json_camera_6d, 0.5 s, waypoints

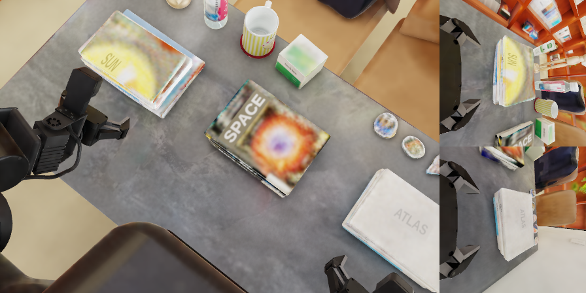R 288 257 791, 50 -27 83, 71 67 -21, 107. L -244 -87 868, 24 -41 88, 86 51 0, 107. Camera 907, 0 -26 -97
{"right": {"position": [0.288, 0.257, 0.791], "rotation": [0.500, -0.689, -0.525, 0.709, 0.674, -0.208], "gripper": 0.107}, "left": {"position": [-0.244, -0.087, 0.868], "rotation": [0.452, -0.758, -0.470, 0.859, 0.511, 0.003], "gripper": 0.107}}

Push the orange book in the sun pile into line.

{"right": {"position": [0.287, 0.257, 0.791], "rotation": [0.499, -0.692, -0.521, 0.711, 0.671, -0.212], "gripper": 0.107}, "left": {"position": [-0.263, -0.084, 0.871], "rotation": [0.419, -0.747, -0.517, 0.838, 0.537, -0.098], "gripper": 0.107}}
